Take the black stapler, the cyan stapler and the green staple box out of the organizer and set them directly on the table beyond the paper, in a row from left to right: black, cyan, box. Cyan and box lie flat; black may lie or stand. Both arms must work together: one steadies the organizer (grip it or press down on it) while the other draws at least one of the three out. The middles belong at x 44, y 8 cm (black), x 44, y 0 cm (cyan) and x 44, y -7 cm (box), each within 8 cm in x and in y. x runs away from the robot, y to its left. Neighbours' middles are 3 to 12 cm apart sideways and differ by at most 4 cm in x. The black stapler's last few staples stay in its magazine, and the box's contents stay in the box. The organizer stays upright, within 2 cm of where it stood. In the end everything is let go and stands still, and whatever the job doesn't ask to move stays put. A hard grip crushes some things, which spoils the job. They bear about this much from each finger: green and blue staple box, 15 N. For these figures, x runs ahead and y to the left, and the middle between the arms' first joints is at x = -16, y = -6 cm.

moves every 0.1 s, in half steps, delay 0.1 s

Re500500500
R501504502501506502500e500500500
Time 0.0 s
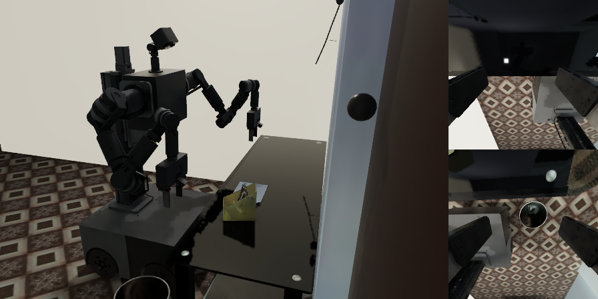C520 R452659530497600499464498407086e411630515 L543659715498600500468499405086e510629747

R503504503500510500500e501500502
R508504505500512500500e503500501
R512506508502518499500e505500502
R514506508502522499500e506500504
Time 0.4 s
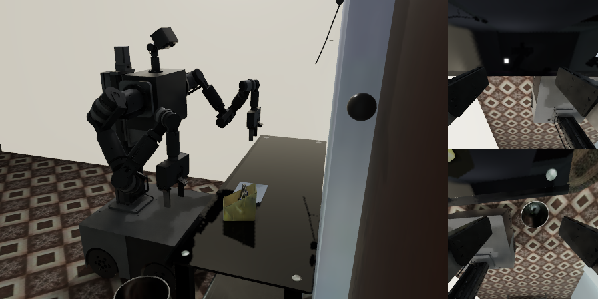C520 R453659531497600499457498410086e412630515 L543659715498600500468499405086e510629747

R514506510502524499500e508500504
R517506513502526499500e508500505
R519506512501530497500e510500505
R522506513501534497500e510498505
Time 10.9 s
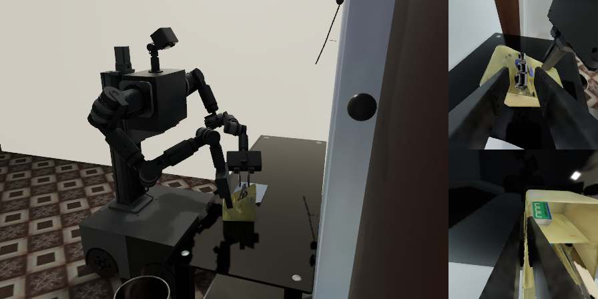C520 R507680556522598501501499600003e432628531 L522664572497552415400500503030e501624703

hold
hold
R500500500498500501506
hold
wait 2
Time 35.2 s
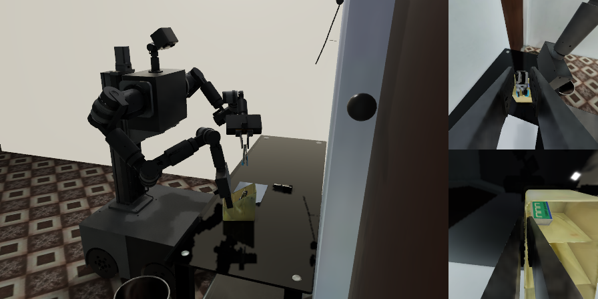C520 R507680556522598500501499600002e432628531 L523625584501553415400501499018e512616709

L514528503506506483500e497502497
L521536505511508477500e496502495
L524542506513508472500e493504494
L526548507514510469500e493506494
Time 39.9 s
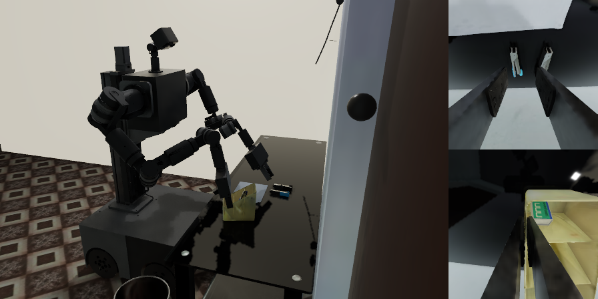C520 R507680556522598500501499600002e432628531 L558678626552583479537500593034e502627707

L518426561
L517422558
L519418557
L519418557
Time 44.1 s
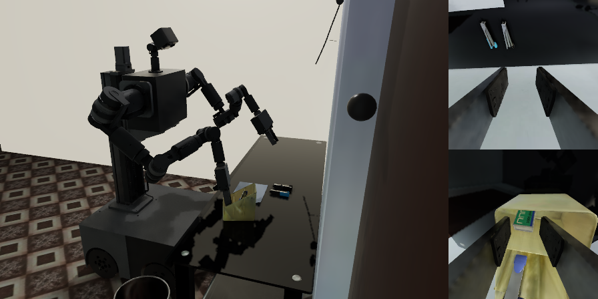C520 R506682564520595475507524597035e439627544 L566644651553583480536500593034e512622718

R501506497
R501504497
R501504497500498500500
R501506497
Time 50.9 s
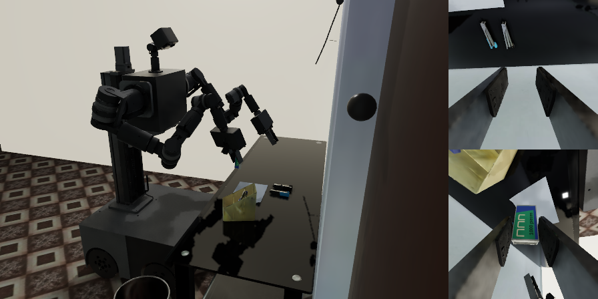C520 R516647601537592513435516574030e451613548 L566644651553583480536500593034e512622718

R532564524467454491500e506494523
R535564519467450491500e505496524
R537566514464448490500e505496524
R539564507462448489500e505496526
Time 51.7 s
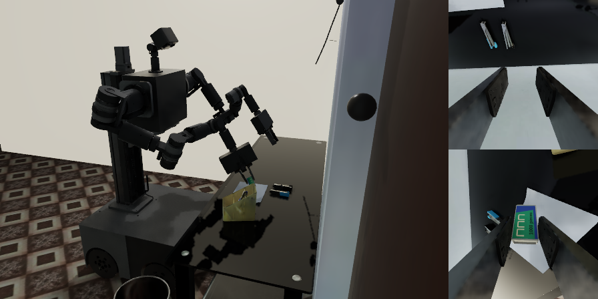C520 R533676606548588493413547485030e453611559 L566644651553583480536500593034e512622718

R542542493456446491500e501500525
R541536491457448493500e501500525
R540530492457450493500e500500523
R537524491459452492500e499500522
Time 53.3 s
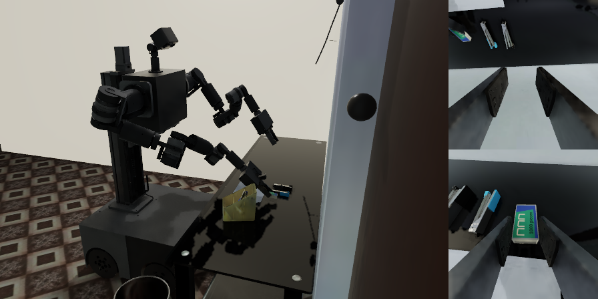C520 R554689602571568484479500402030e453611571 L566644651553583480536500593034e512622718

hold
R500512500
R500524500
R499528503
R499522503
R499512503500500500514
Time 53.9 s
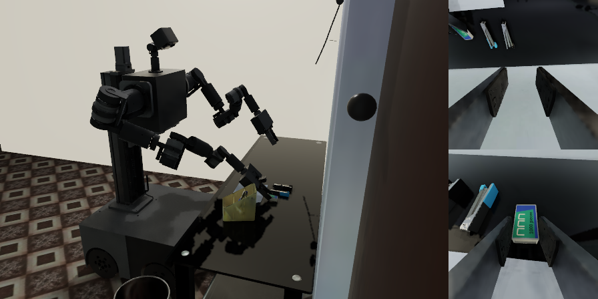C520 R554693602572568484479500402030e451613574 L566644651553583480536500593034e512622718

R500502500500500500514e492510503
hold
hold
hold
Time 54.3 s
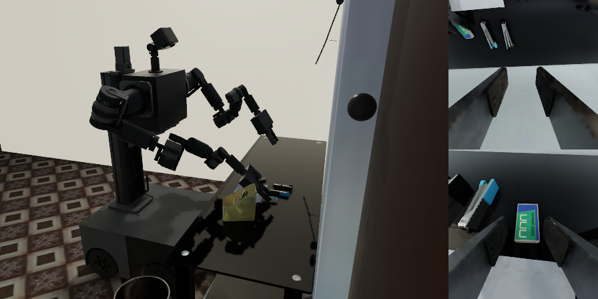C520 R554694602571568485479500402044e450614574 L566644651553583480536500593034e512622718

hold
R496454501
R491408505
R498384501
R498388501
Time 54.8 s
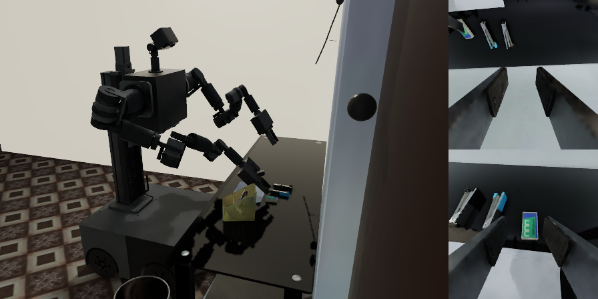C520 R552683604571569485480500402044e454610568 L566644651553583480536500593034e512622718

R495392504e507482472
R493388505e503490480
R494440502
R502484499
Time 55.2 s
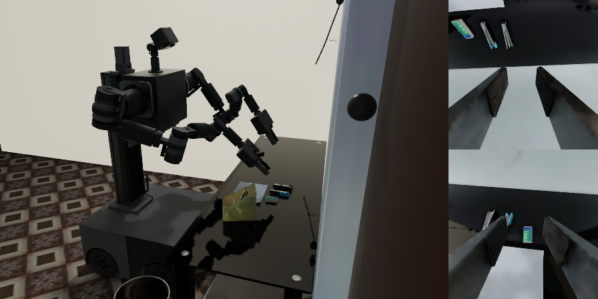C520 R551660605572568485480500402044e456604562 L566644651553583480536500593034e512622718

hold
hold
hold
hold
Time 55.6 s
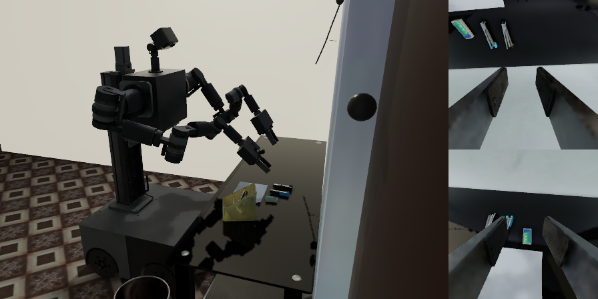C520 R552659605572568485479500402044e456603561 L566644651553583480536500593034e512622718

hold
hold
hold
hold
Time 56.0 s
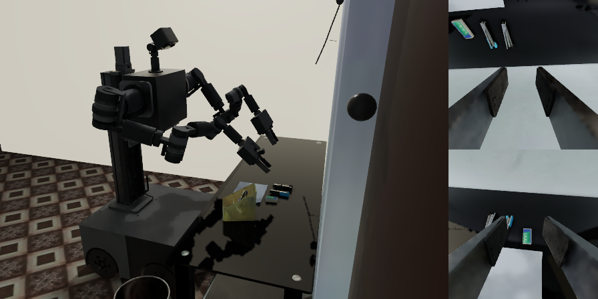C520 R552659605572568485479500402044e456603561 L566644651553583480536500593034e512622718

hold
hold
hold
hold
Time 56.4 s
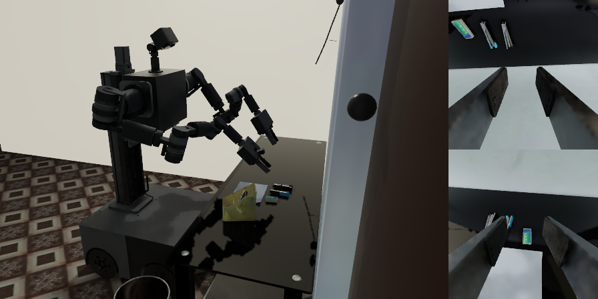C520 R552659605572568485479500402044e456603561 L566644651553583480536500593034e512622718

hold
hold
hold
hold
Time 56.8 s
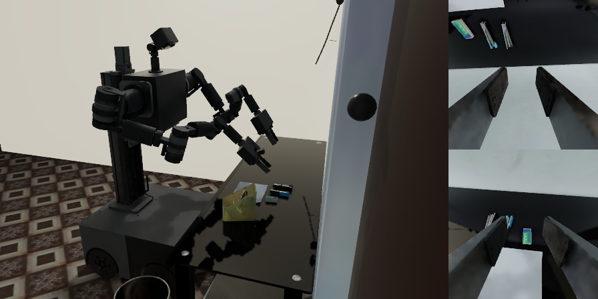C520 R552659605572568485479500402044e456603561 L566644651553583480536500593034e512622718

done
